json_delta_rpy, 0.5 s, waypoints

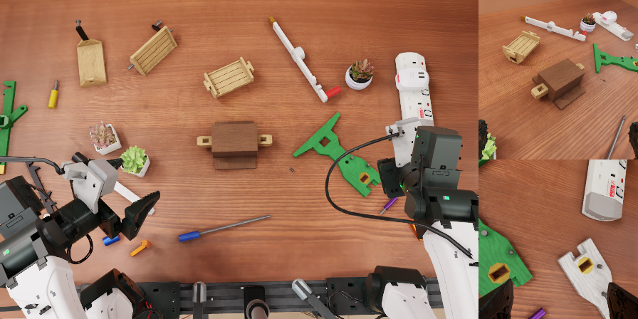R 247 -302 125, 52 -20 -83, 13 -94 31, 61. L 202 201 212, 62 -67 -41, -68 -72 14, 91. Camera 27 19 880, 30 0 -95, -3 -100 -1

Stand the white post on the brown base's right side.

{"right": {"position": {"x": 7.1, "y": -40.3, "z": -0.1}, "rotation": {"roll": -8.0, "pitch": 19.5, "yaw": 4.4}, "grip": 0.66}, "left": {"position": {"x": 2.1, "y": 0.0, "z": 24.0}, "rotation": {"roll": 6.4, "pitch": -6.0, "yaw": -9.1}}}
